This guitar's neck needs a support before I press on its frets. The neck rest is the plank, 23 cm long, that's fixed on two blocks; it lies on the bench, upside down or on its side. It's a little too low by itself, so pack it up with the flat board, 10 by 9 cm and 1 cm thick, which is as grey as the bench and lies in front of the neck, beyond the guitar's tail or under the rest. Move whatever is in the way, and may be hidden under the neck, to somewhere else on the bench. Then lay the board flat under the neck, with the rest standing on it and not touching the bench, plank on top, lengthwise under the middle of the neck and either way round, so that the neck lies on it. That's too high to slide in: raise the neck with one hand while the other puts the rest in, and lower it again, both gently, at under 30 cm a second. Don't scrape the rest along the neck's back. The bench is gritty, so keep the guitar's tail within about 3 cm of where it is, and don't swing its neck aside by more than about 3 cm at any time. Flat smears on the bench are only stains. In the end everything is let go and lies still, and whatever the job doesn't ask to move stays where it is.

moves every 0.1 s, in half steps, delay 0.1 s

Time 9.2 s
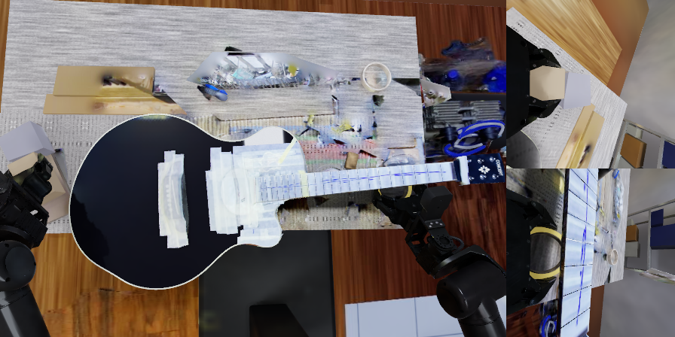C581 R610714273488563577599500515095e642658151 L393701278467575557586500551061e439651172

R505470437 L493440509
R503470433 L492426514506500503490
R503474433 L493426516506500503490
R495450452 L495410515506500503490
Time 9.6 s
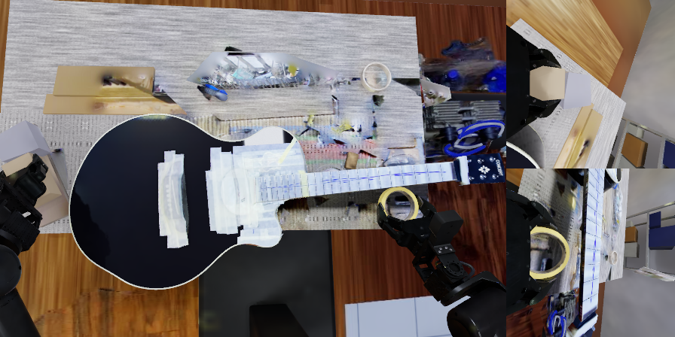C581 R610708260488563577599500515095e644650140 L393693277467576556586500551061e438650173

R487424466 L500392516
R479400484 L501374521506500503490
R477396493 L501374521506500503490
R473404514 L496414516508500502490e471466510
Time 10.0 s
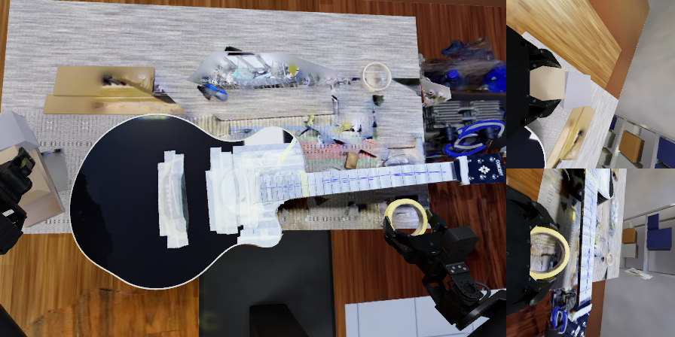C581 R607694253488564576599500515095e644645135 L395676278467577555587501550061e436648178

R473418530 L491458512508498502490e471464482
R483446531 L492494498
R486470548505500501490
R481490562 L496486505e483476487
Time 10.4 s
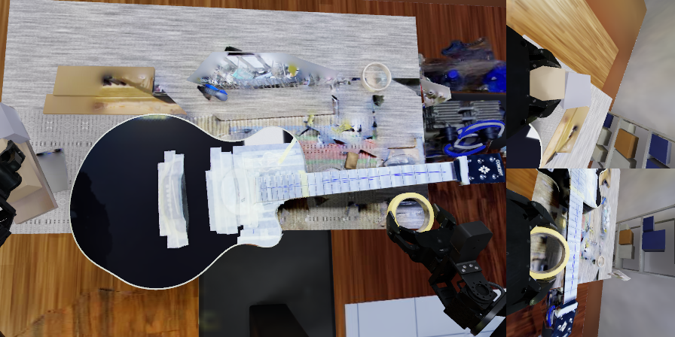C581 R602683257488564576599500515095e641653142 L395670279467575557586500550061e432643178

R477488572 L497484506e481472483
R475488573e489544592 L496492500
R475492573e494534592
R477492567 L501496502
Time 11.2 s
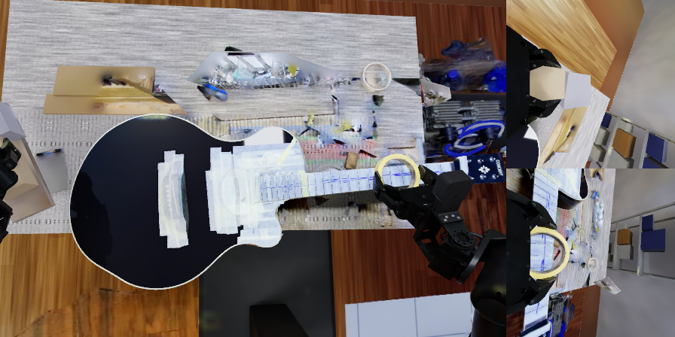C581 R595682279488564576599501515095e635667169 L394668280466574558586500551061e429639174

R493496527
R493496523
R494496517
R495496515
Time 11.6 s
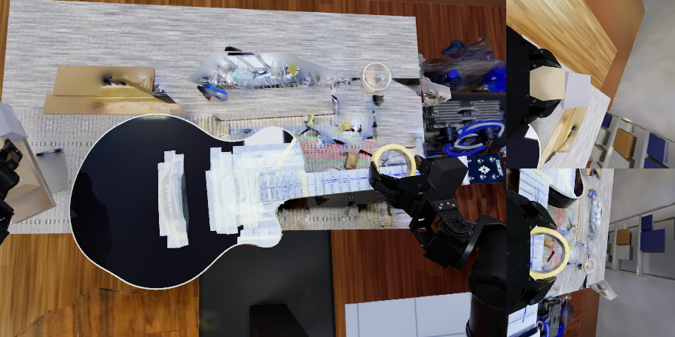C581 R594682284488563576599501515095e636667175 L394668280466574558586500551061e429638174

R496496514e513496518 Le492488495
R496496514e515494517 Le492488495
R496496514
R497496511
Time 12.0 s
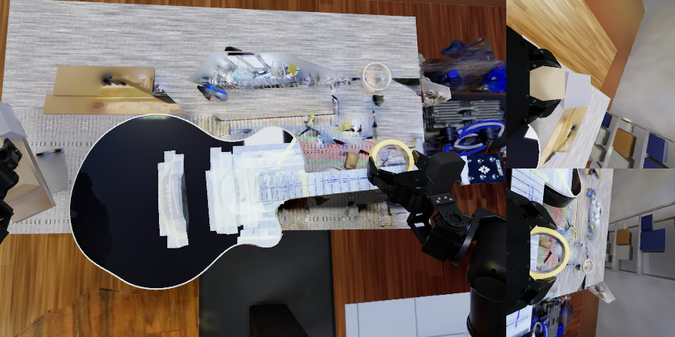C581 R593682286488563576599501515095e637667178 L394668280466574558586500551061e428637173

R499496505
hold
R498496501
R498496501
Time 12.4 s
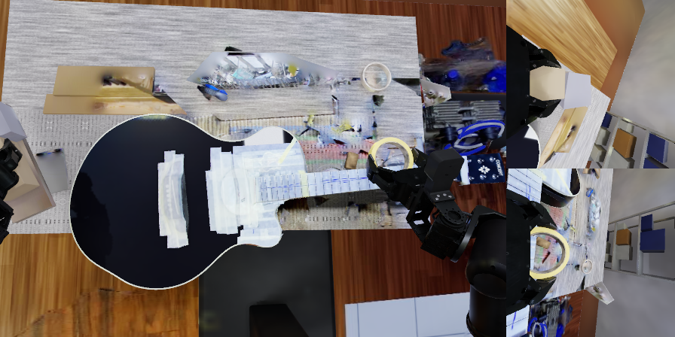C581 R593682287488563576599500515095e636667179 L394668280466574558586500551061e428637173

hold
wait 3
R492502526 L531498505498506501490
R485504553 L562498510498514501490
R482504568 L577498513500518500490
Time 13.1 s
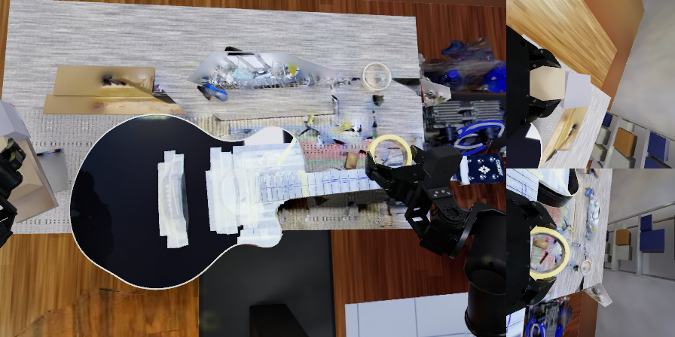C581 R592682290488563577599501515095e636667182 L398668280468574558588500548061e428637173

R487502545 L548500507500510500490
R487502545 L548500507499510498490
R484504556e497492553 L560498511498514501490
R480502568e494488564 L575498514500518500490
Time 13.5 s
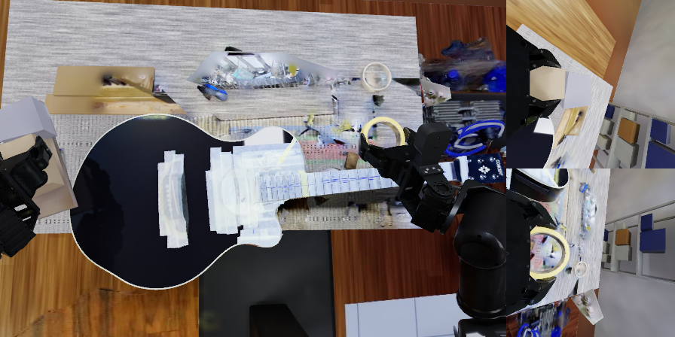C581 R588683300488563576599501515095e633667192 L410668282473575561592500540061e429638173

R490502546 L549498508500512500490
R491504545 L549498508500512500490
R485508553 L560498511498514501490
R481508562 L577496513500516500490
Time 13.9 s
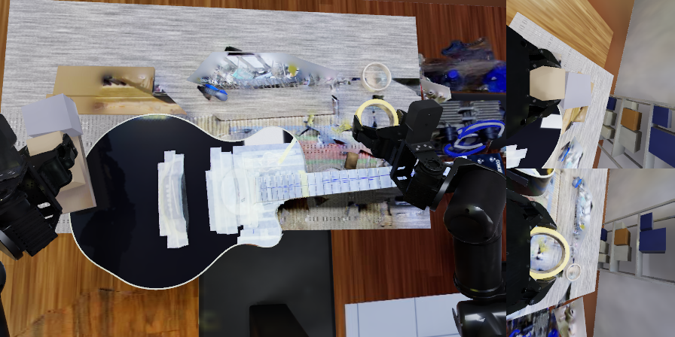C581 R586685311488563577599500515095e631665201 L422667284480575563595500531061e429638174

R488504542 L547496509500510500490
R492518530 L549498508500512500490e495494508
R494536529 L558496512498514501490
R492548530 L576496511500516500490
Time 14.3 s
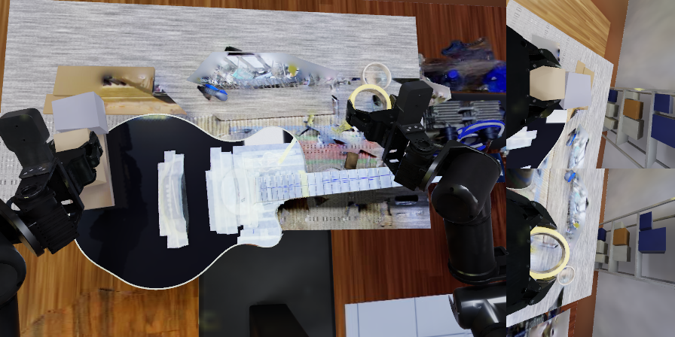C581 R583687319488563577599501515095e629664208 L433667286486575564598500522061e429638176

R496532521 L547498509501510502490
R496540514 L549498508500512500490
R498554513e505496501 L560496511500514500490
R499572510e503498501 L575494514500516500490
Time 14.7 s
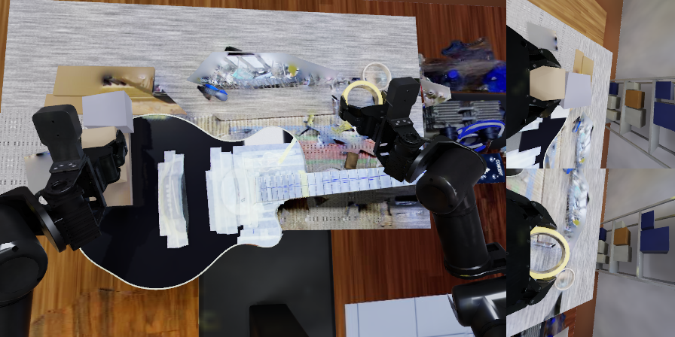C581 R582695324488562577599501515095e628663209 L445667288491576565599500513061e428637179

R504550507 L550498510500510500490
R502546508 L550498510500512500490
R500552512 L560496511500514500490
R498566508 L574494515500516500490
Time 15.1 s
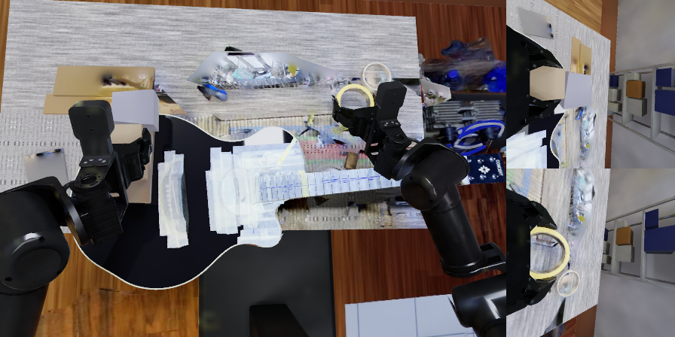C581 R582706326488563577599501515095e628663209 L457666290498576565600500504061e428636184

R499544505 L548496511501510502490
R501526502 L550496510501512502490
R501518502 L561496513500514500490
R502522499 L575494514500518500490
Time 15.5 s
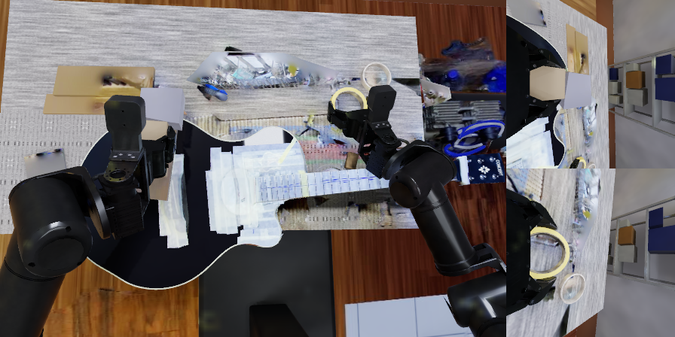C581 R582714327488563577599500515095e626664210 L471666292504576565600500493061e429636191

R499516498e508496505 L550494510500512500490
R502510499e510494506 L550496510500512500490
R505508497 L561496513500514500490
R507508496 L578496514500516500490
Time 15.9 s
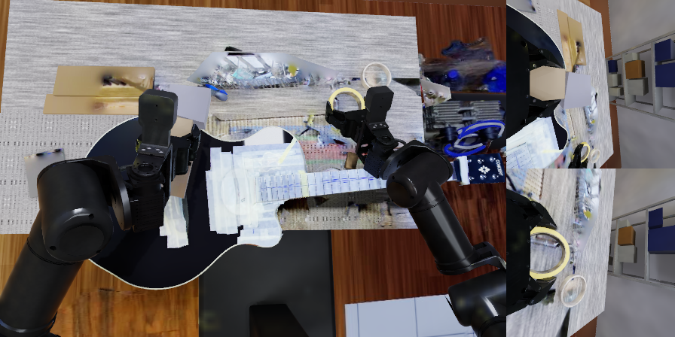C581 R581715327487562577599501515095e627663211 L480665293509576564599501485061e431637197

R507508496 L551496512500510500490
R505508497499500498514 L551496512500512500490
R505508497499500498513 L559496514500514500490
R505508497499500498511 L578494514499516498490
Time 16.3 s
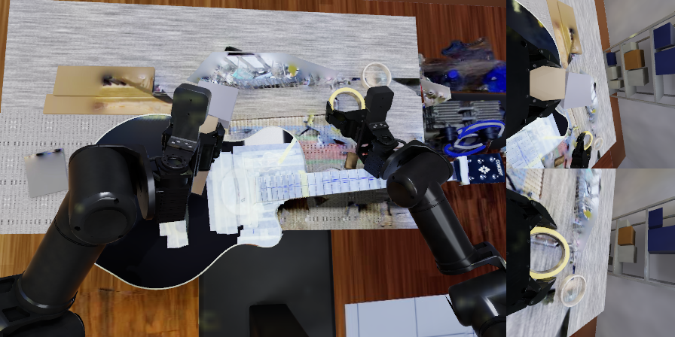C581 R581715327487562577599501515099e627663211 L492665295515577563597501476061e435639205

R504508495499500498505 L550496510500510500490
R504508495 L551496512502512499490
R504508495e512494505 L561496513500514500490
R504508495e512494505 L579494512499518498490
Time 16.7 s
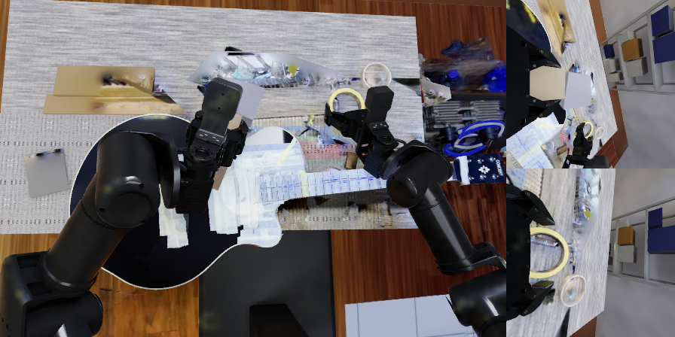C581 R581715327487562577599501515107e627663211 L504665297520577561595501468061e441641212

R504508495 L553496511500512500490
R503482489 L551496512500512500490e518488534
R504454484 L563496512500514500490e522484541
R501430486 L577494513500516500490
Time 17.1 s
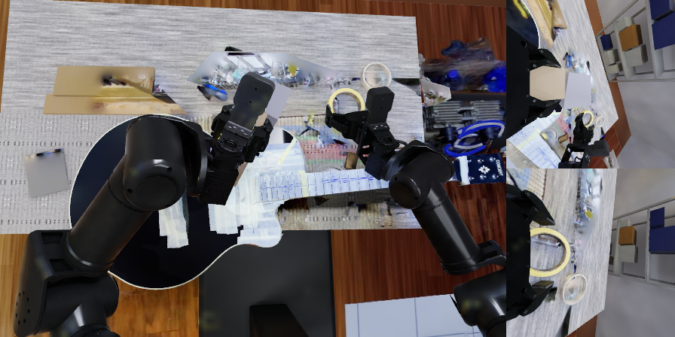C581 R581713326488563576599500515107e629662211 L516664299527577558591500459061e447641219

R503448494 L553496511500510500490
R501458478503502501460 L522496506
R502456457503504501460 L502498503
R498446450505504501460 Le489484504
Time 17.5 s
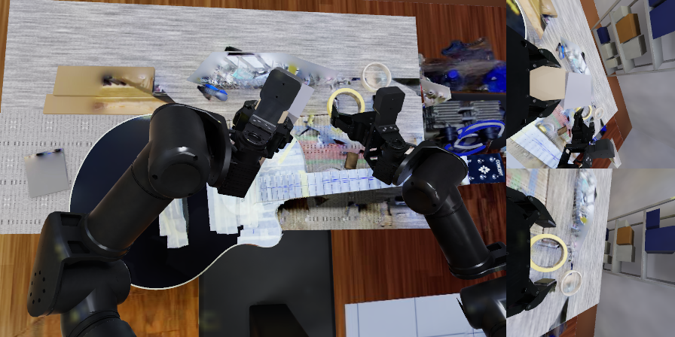C581 R581703321489563577599500514092e633662208 L524664300530577556589499454061e451640225

R501450446505504501470 Le488482503
R500450444505502501484
R501452443505502501492 L503498501
R501470467
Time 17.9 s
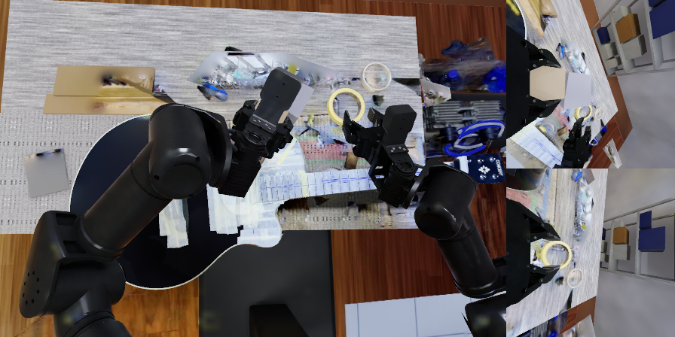C581 R581692311490560580599500512053e636664200 L524664301530577556588500453061e449638225

R501474462503502501500
R503466450503504501500
R500464442504504502500
R504476435505504501500e505508437
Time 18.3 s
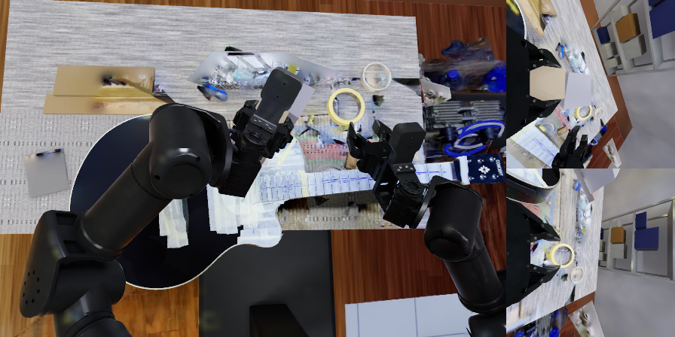C581 R581686301492558581599500510052e638665193 L524664301530577556588500453061e449638225

R504486428507504500500e509506425 Le491488501
R506494427507504500500 Le491488501
R506500427507504500500
R504506424507504500500
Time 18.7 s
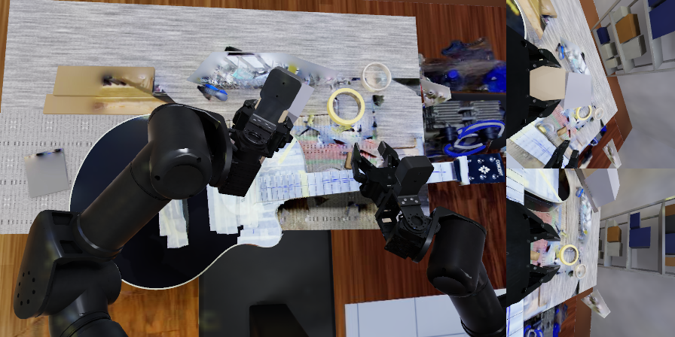C581 R582683288494553585600500507052e640665180 L524664301530577557589500454061e448637225

R502508420505504501500
R500508449
R501506451503502501500
R505500441507504500500
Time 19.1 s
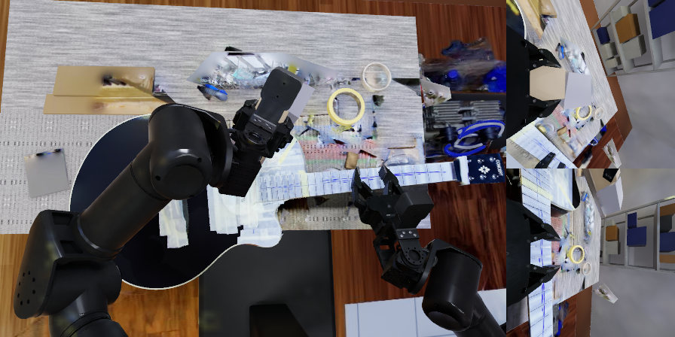C581 R583684276496550587600500504052e644662168 L524664301530577556588500453061e448637225

R502508420505502501500
R500508449
R499522452503502501500e501482451
R502528448512506500500e496480442
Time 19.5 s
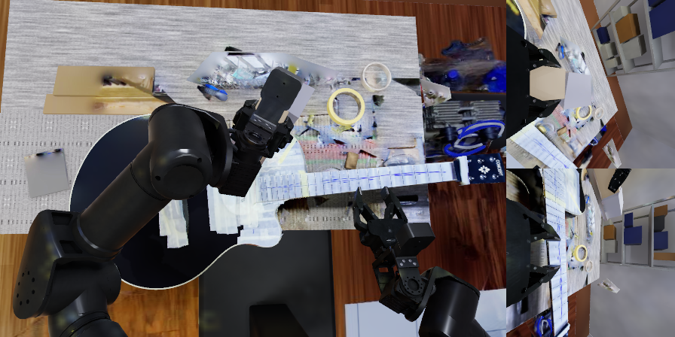C581 R583684265498545589600500502052e648657158 L524664301530577556588500453061e448637225

R498538445504506500500
R496552470503506501500
R498562492509508499500
R495576491509508499500
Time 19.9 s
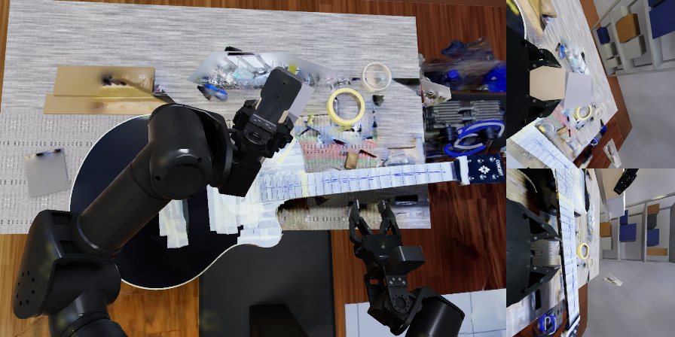C581 R584692258503539592600500497052e646655150 L524664301530577556588500453061e448637225

R493574504507508500500
R494568517507508500500
R497552523509506499500
R498530532504504500500
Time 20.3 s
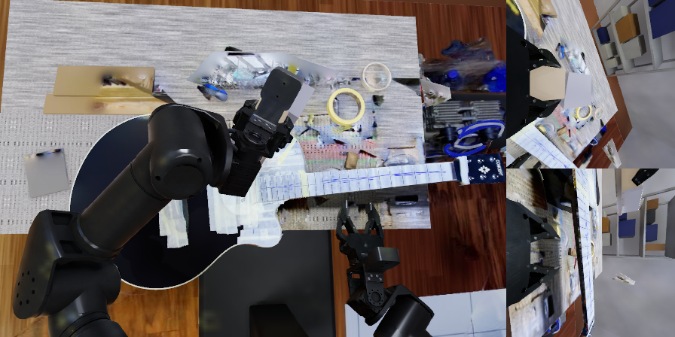C581 R583706259508534594600500492052e638660150 L524664301530577556588500453061e448637225

R499512538
R500502539
R502502531
R502500527
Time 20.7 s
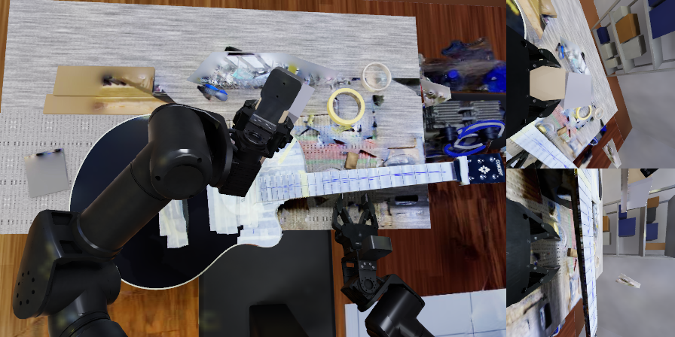C581 R582709265509533594600500491052e634663154 L524664301530577556588500453061e448637225

R502500522
R502500520
R501500518
R501500518
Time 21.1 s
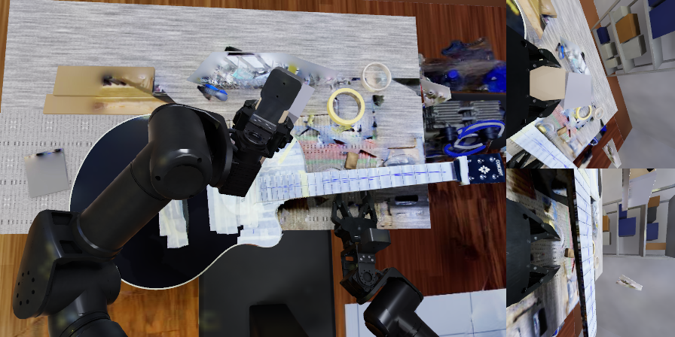C581 R582710268509533594600500491052e633664156 L524664301530577556588500453061e448637225

R501500518
R502500515
R502498511
R501496506
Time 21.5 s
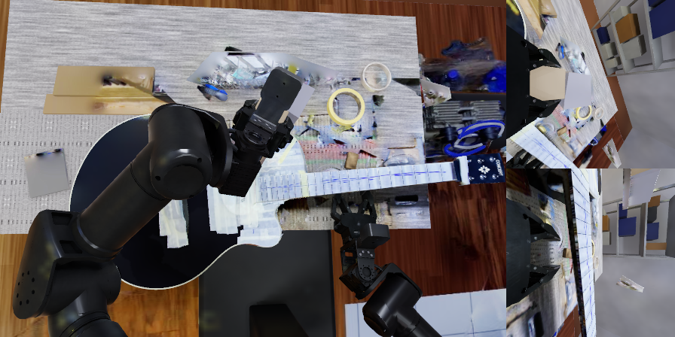C581 R582711271509533594600500491052e632665158 L524664301530577556588500453061e448637225

R502496503
R502496503
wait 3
R502504531
R505512560
R507508556
R507504543
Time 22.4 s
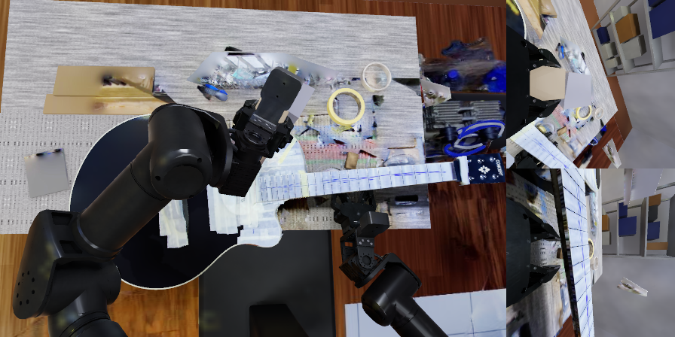C581 R583712278509533594600500491052e631667162 L524664301530577556588500453061e448637225

R504506542
R503502528
R502500511
R502502499500500500460
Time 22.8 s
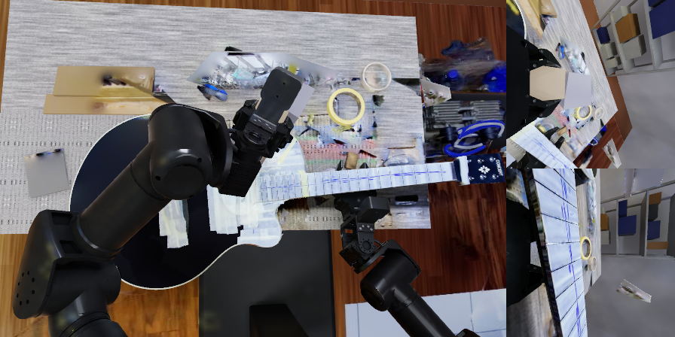C581 R584712284509533594600500491052e629668166 L524664301530577556588500453061e448637225

R502502499500500500460
R502502499500500500467
R502502499500500500483
R502502499500500500483
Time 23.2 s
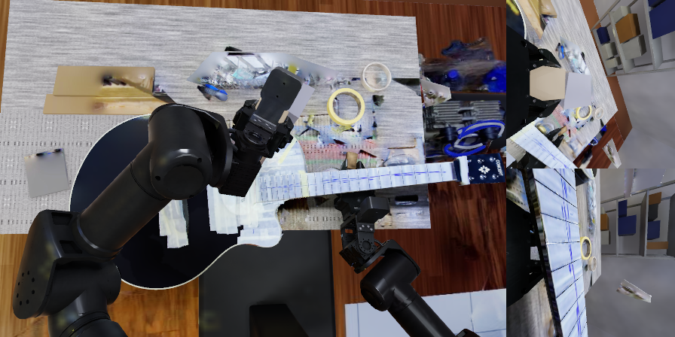C581 R584712284509533594600500491028e629668166 L524664301530577556588500453061e448637225

R502502499500500500483
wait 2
R494494471500492500490
R487488443500484500490
R487490450500486500490
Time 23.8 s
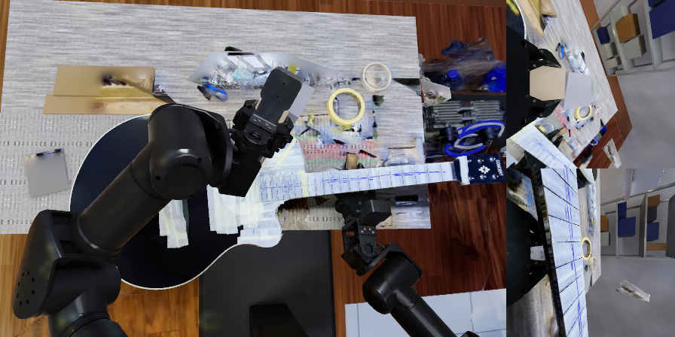C581 R583711281506532594600500494028e632667164 L524664301530577556588500453061e448637225

R481492448500480500490
R476490440500470500490
R469496428499468498490
R461498430500470500490
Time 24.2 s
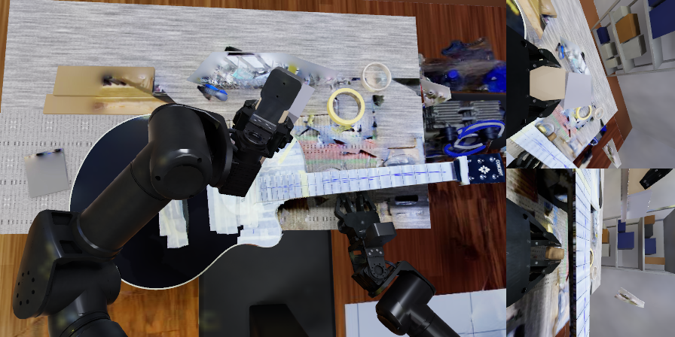C581 R580710270490533594599500510028e640662159 L524664301530577556588500453061e448637225

R469498451500478500490
R469500456500480500490
R462498455500478500490
R463502452500478500490
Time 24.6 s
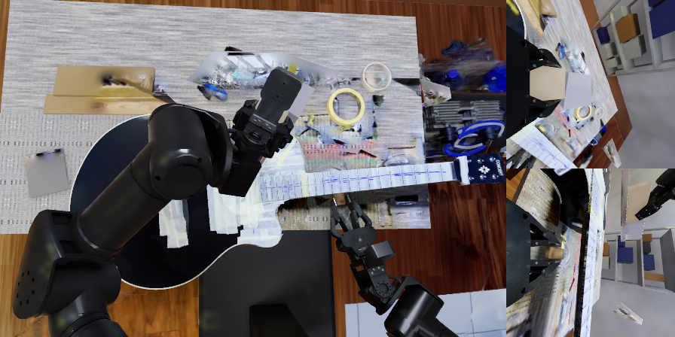C581 R573710260475533591596500527028e646657157 L524664301530577556588500453061e448637225

R477498472500488500490e503494489
R481498476500490500490e500496488
R480498477501490502490
R482498478501490502490
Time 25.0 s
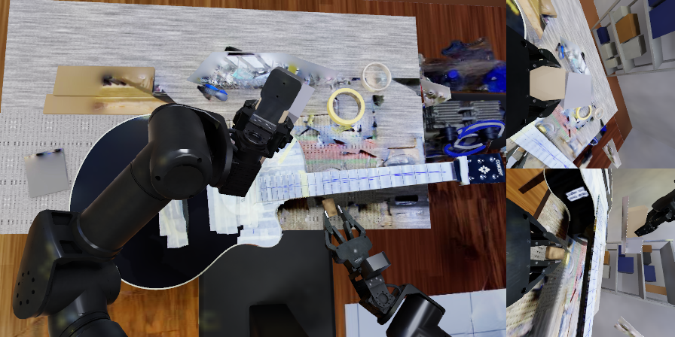C581 R568710254466533588593500536028e648656155 L524664301530577556588500453061e448637225

R483500480500492500490
R485500483500492500490
R487498487500494500490
R490498487500494500490
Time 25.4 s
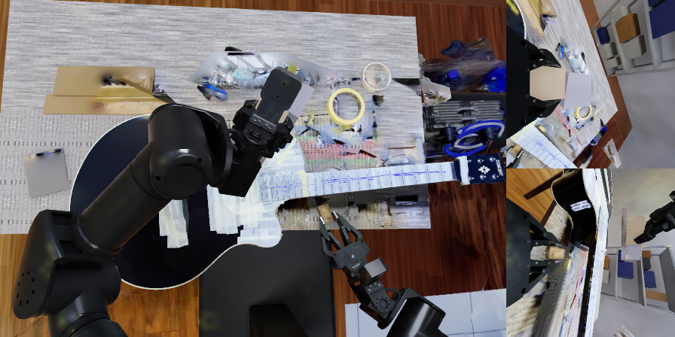C581 R566710250461533586591500541028e649655155 L524664301530577556588500453061e448637225

R488498488
R488498488500494500490
R488498488
R493498492
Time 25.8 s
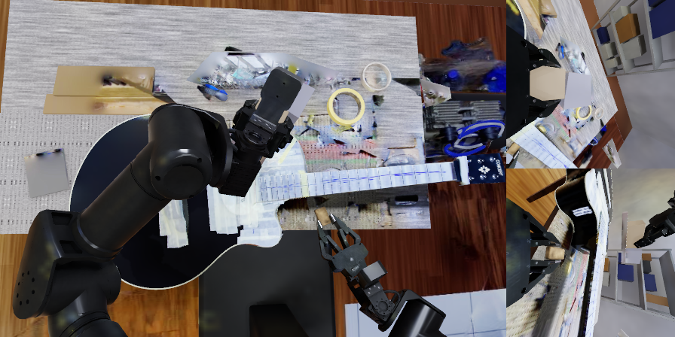C581 R564710248459533585590500544028e649655154 L524664301530577556588500453061e448637225

R495498496
R497498499
R497496499
hold
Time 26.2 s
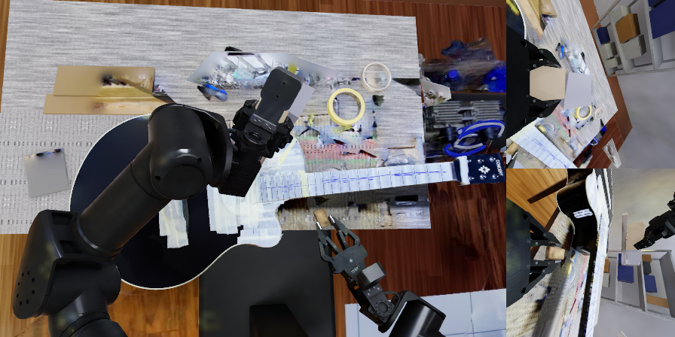C581 R563710248458533585590500544028e649654154 L524664301530577556588500453061e448637225

hold
hold
hold
R499510503
R498520504
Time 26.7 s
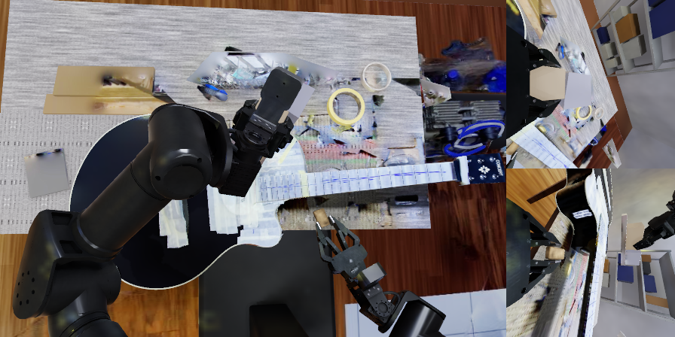C581 R563710247458533585590500544028e649654154 L524664301530577556588500453061e448637225

R498514504
R498504504
R498502501500498500523
R498502501500500500523
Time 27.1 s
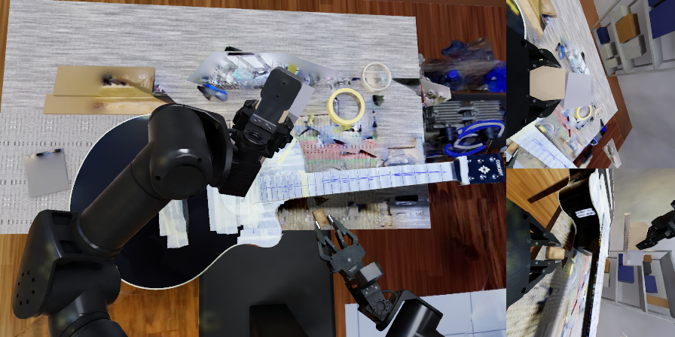C581 R563712248458533585590500545029e648655155 L524664301530577556588500453061e448637225

R498500501500500500519
R499500503500500500506
hold
hold
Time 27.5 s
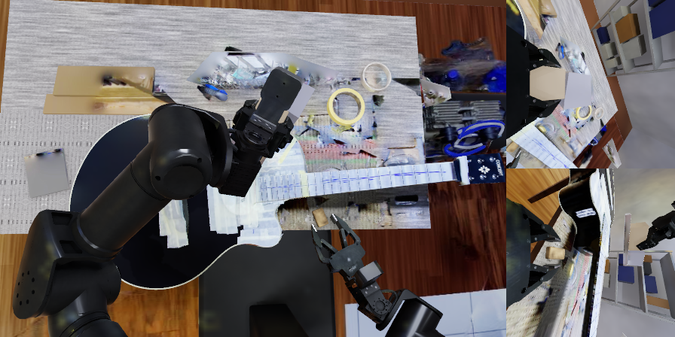C581 R563713248458533584589500545049e649655155 L524664301530577556588500453061e448637225

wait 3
R503462494498500504500
R507424489497500506500
R504428495491498519500
R498452501482498529500
R497462506482498532500
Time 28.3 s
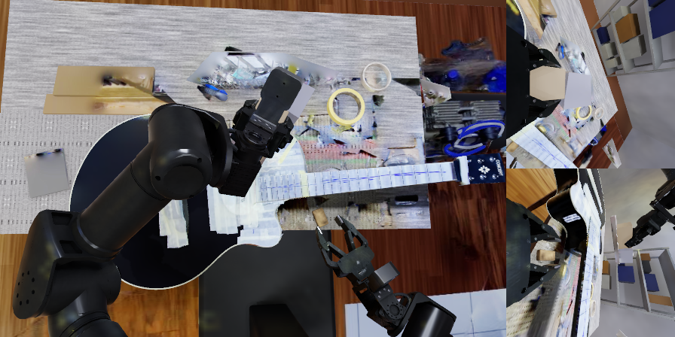C581 R563701247454533582588512545049e654651154 L524664301530577556588500453061e448637225

R495460508483498531500
R497460506483498531500
R497460506482498532500
R498462508482498532500
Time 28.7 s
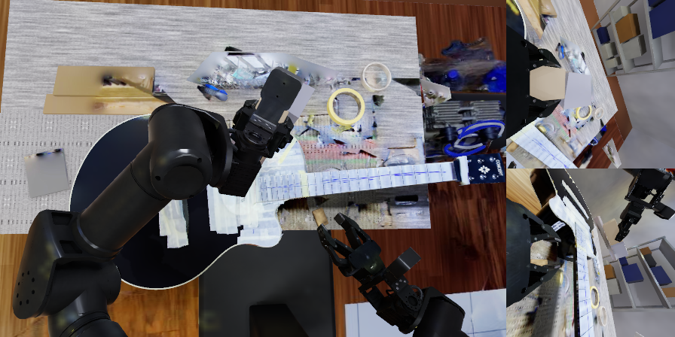C581 R561694248444532577582539543049e657648155 L524664301530577556588500453061e448637225

R496460509482496532500
R493462509482496532500
R490464511483498531500e499500498
R480468517483498531500e486514499
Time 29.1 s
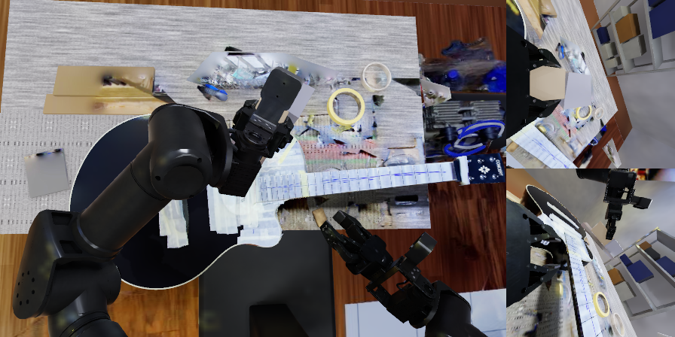C581 R560686250435529571568563537049e659647157 L524664301530577556588500453061e448637225

R468472521482498532500
R456474528483498533500
R448476533483498533500
R440480533482498532500
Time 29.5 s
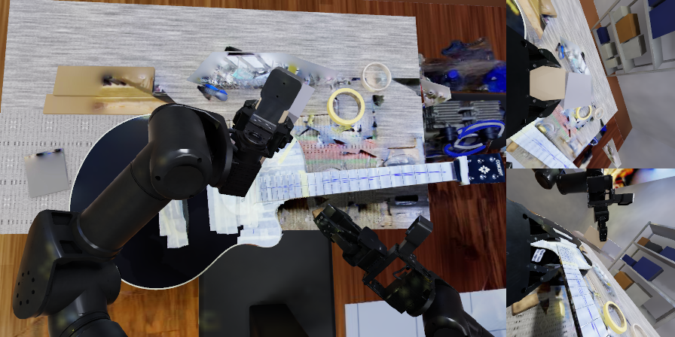C581 R552681254428522566551582528049e654652159 L524664301530577556588500453061e448637225

R437480535482498532500
R436482533483498533500
R436482533483498533500
R441486530482498529500
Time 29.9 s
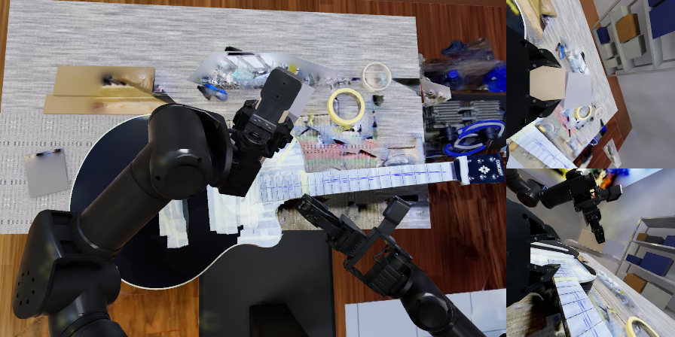C581 R540678260423513562529594516049e644661164 L524664301530577556588500453061e448637225

R451486527485498525500
R461490521489498520500
R478494510494498510500e470514504
R482496508495500508500e472510500
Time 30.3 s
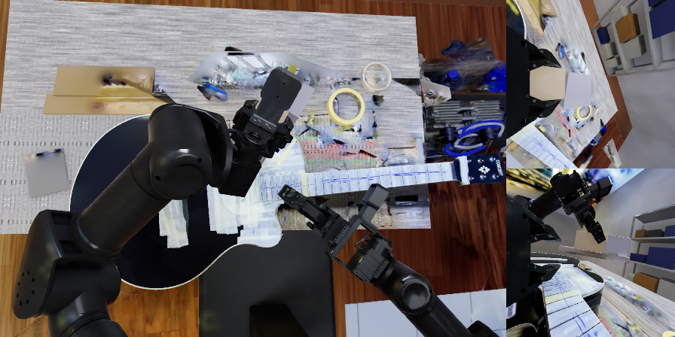C581 R530675264420506560513599508049e635667168 L524664301530577556588500453061e448637225

R484498512494502510500
R483498510493500511500
R484496509493498509500
R486498508496500505500
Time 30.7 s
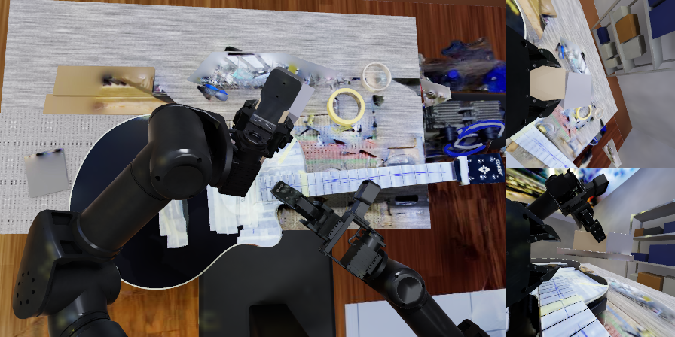C581 R527674266420503560506600503049e630668169 L524664301530577556588500453061e448637225

R488498507496500505500
R489500504496500505500
R489498504497500506500
R490498503497500506500
